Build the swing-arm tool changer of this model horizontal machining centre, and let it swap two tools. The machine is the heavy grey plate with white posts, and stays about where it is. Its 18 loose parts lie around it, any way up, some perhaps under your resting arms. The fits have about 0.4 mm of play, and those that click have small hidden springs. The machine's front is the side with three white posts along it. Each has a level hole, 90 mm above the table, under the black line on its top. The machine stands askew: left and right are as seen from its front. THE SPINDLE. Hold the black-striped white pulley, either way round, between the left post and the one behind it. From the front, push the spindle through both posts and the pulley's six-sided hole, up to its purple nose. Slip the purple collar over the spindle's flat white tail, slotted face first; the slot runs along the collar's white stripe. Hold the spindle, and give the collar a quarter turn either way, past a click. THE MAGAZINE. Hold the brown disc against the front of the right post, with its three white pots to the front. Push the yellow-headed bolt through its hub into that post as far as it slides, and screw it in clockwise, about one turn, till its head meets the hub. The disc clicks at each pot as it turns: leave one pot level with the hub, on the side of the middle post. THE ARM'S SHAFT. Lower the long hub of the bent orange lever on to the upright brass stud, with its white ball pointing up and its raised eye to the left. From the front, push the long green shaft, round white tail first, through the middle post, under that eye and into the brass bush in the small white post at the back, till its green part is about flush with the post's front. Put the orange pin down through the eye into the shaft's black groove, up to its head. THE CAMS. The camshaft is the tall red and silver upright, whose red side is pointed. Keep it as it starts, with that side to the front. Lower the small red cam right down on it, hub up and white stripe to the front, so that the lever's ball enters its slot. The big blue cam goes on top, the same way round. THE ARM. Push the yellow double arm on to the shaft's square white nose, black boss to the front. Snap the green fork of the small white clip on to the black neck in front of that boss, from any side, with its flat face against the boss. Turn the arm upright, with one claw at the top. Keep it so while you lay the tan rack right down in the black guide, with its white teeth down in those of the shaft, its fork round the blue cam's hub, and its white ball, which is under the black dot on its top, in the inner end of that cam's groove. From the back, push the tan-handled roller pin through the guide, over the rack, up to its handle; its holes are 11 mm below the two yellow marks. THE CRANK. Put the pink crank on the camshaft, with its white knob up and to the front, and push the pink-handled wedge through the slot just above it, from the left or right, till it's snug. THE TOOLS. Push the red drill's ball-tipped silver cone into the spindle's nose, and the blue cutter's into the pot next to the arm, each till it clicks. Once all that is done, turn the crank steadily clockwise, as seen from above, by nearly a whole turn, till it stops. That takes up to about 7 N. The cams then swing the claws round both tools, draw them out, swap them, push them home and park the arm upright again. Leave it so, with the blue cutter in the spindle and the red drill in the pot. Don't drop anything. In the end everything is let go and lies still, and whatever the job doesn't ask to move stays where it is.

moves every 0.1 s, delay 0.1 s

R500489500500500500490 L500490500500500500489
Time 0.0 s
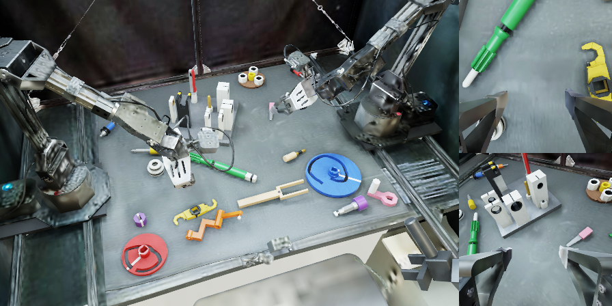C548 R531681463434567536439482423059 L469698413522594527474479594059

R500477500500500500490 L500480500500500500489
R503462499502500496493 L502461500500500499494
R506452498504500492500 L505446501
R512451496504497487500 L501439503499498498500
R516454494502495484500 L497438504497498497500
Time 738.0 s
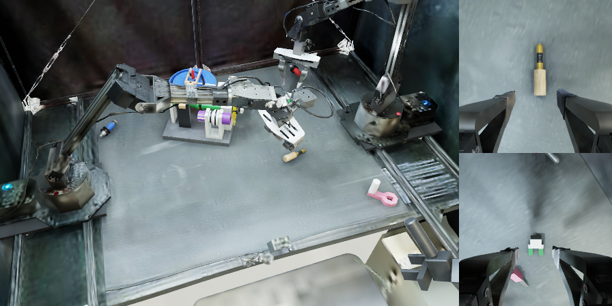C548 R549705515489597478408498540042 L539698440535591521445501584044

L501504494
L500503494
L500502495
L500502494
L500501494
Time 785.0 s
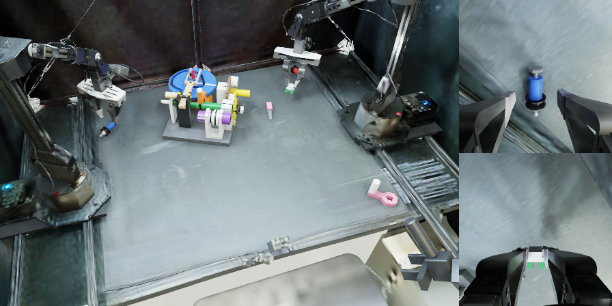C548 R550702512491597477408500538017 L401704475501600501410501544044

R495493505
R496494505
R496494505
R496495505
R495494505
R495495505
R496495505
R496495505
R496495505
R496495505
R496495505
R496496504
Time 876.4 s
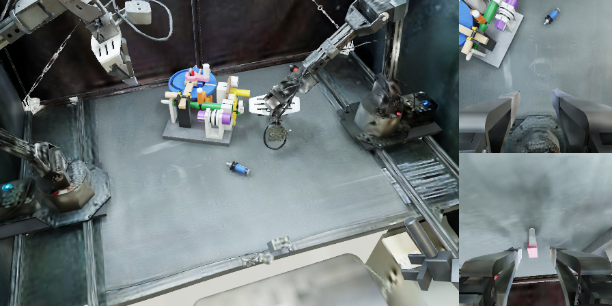C548 R530708487499581559600501501035 L444629427537592510471502596034

R506515511501502498500
R507514510502502497500
R507513510502502497500
R507512510502502497500
R507510510502502497500
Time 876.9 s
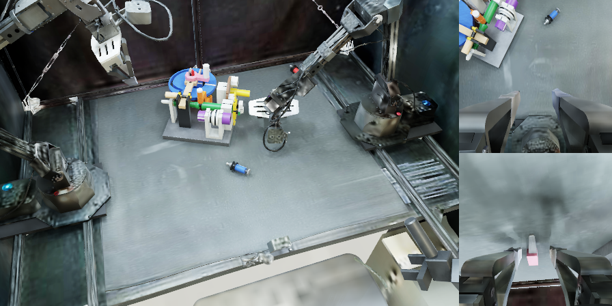C548 R530711489499581559600501501035 L444629427537592510471502596034

R507509509501502497500
R507508508501502498500
R507507507501501498500
R507506507502501497500
R507505506502502497500
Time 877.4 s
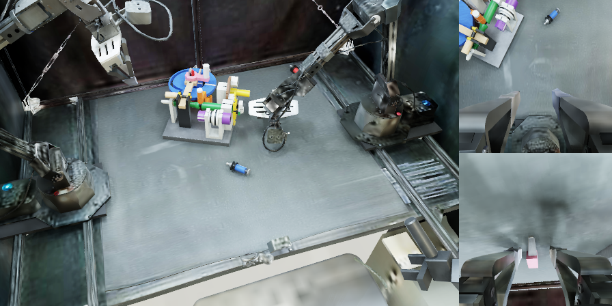C548 R530712490499581559600501501035 L444629427537592510471502596034

R507505506502502497500
R507506506502502497500
R507505506502502498500
R507506505501502498500
R506505505501501498500
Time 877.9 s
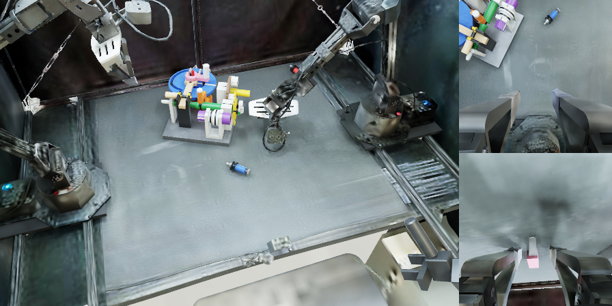C548 R530712490499581559600501501035 L444629427537592510471502596034

R507505506501501497500
R507505506502502497500
R507504506502502497500
R506504506502502497500
R507505506501501497500
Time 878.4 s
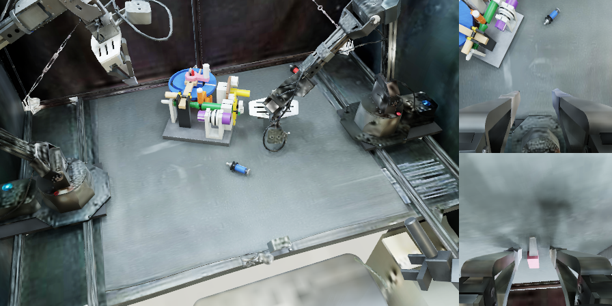C548 R530712490499580559600501501035 L444629427537592510471502596034

R507505505501501497500
R506505505501502498500
R506504505501502498500
R506504506502502497500
R506505506502501497500
R507505506501501497500
R506505505501501498500
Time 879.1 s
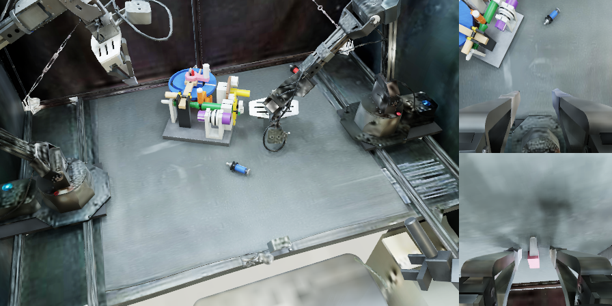C548 R530712490499580559600501501035 L444629427537592510471502596034

R506504505501502498500
R506504506501502497500
R506504506502502497500
R506504506502502497500
R506505507502501497500
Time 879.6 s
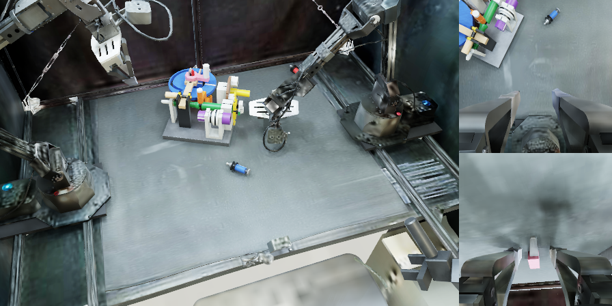C548 R531712490500580559600500500035 L444629427537592510471502596034

R508507508502502497500
R507507507502502497500
R507506507502502497500
R506505507502502498500
R507505507502502498500
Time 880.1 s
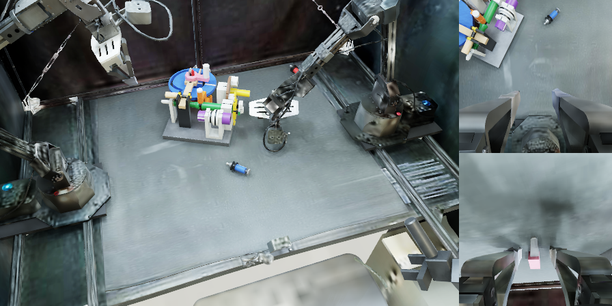C548 R531713490500580560600500500035 L444629427537592510471502596034

R507505507501502497500
R506505506501502497500
R507505506501502497500
R507505506501501497500
R507505506502501497500
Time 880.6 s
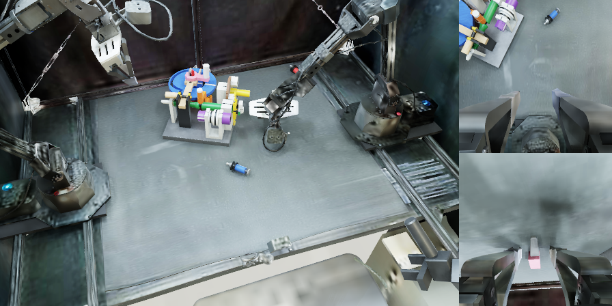C548 R530713490499580560600501500035 L444629427537592510471502596034

R506505506502501497500
R506505506502501497500
R507505506501501497500
R507505506501501497500
R506504505501501498500
R506504505502502497500
R507504506502502497500
R507505506502502497500
R506505505
R506505505
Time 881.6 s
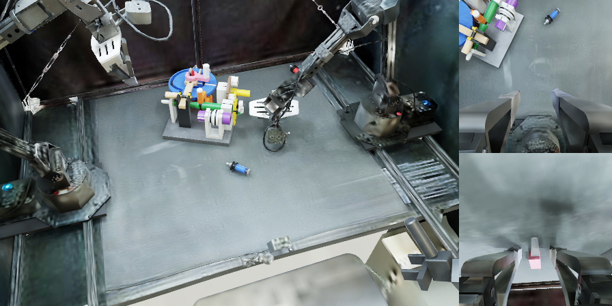C548 R531713491500580560600500500035 L444629427537592510471502596034

R506505505
R506505505
R506505505
R506505505
R506505505
R505503504
R504503503
R502500501499501500500
R501497498498500501500
R501497498
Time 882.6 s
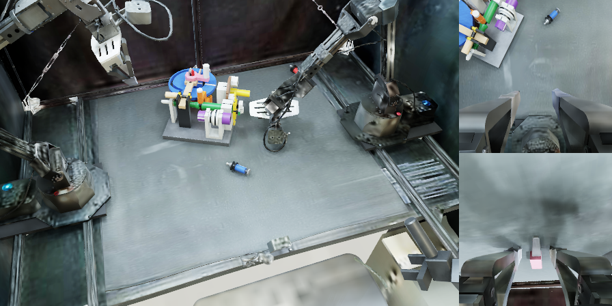C548 R531713491501580560600499499035 L444629427537592510471502596034

R501498500
hold
hold
hold
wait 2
R501499501501500499465
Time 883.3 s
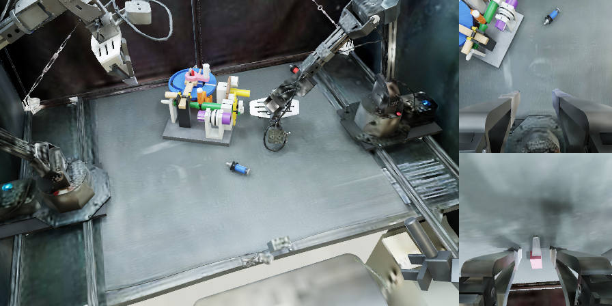C548 R531713491500580559600500500029 L444629427537592510471502596034

R501499500501500499465
R501500500500500500479
R500500499500500500491
R500500500500500500492
R499500500500500500492
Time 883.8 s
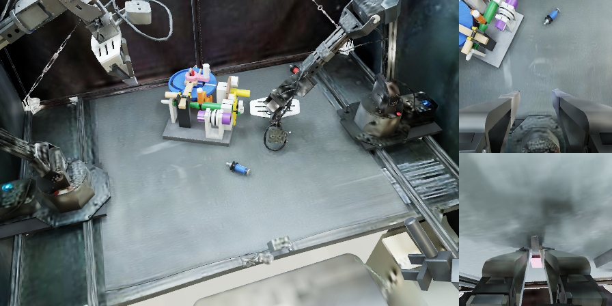C548 R532712491501580560600499500009 L444629427537592510471502596034

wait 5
R500495500
R500488500
R500477500
R498468500
R497470500
R496475499
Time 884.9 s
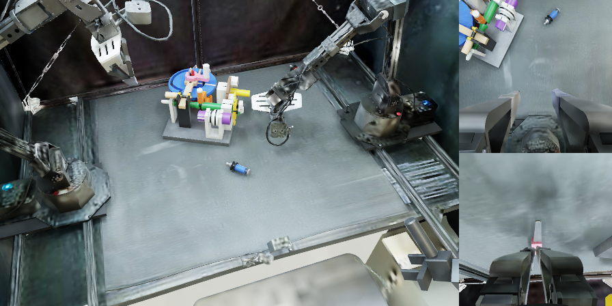C548 R533704491502580560600498500000 L444629427537592510471502596034

R500500500500500500500
R500500500
hold
hold
hold
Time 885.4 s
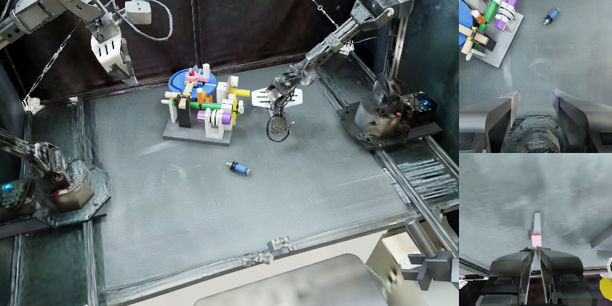C548 R533703491502580560600498500000 L444629427537592510471502596034

hold
R500493500
R500486500
R498474496500500501540
R495465491500500501540
R492461485500500502530
R491460480500500503511
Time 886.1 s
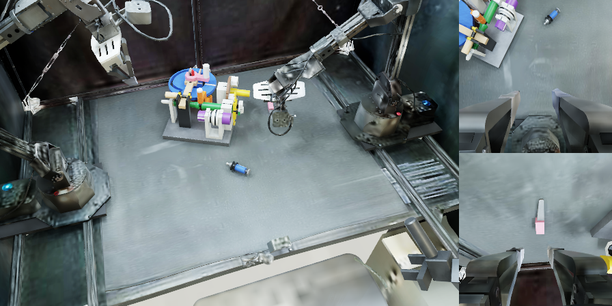C548 R534693490504580560600497498039 L444629427537592510471502596034

R492468481
R493475484
R493483488
R493487490
R494491492
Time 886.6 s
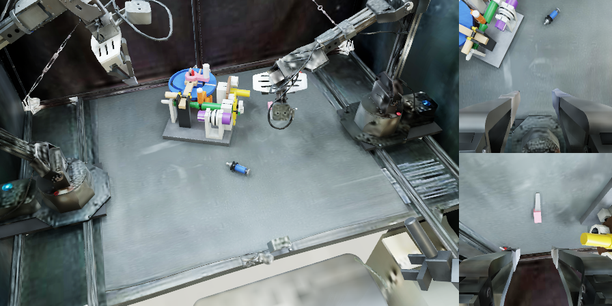C548 R533684485503580560600498498040 L444629427537592510471502596034

R494493493
R494494494
R494495494
R494496495
R494496495
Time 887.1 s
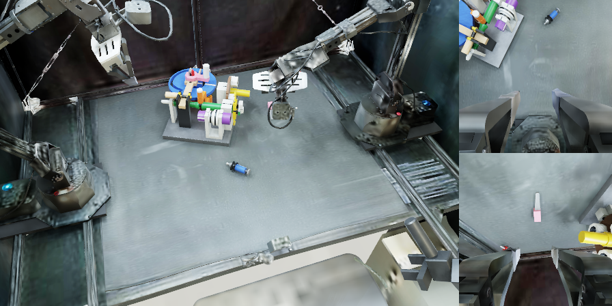C548 R533683485503580560600498498040 L444629427537592510471502596034

R494496495
R494496495
R494496495
R494496495
R494496495
R496497496
R498499498
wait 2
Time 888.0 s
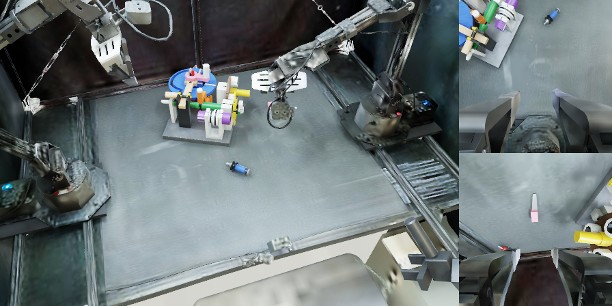C548 R532682483502580560600498499040 L444629427537592510471502596034

hold
R499501502498501498500
R500503504495502495500
R501507509491505490500
R503511514488507486500
R503512515485507485500
R503512514483507486500
